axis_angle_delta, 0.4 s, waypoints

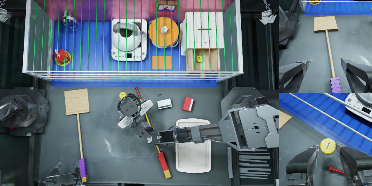R 58 45 60, 70 50 -51, 61 -79 5, 29. L -197 241 112, 81 3 -58, 3 -100 -2, 53. Camera -1 -7 853, 9 -2 -100, 0 -100 2

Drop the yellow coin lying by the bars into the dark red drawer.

right position: 1.8 -15.0 3.4; rotation: 0.30 -0.59 -0.75 21.0; gripper: 1.2
left position: 0.0 0.0 0.0; rotation: 0.88 -0.44 0.17 0.1; gripper: 5.4
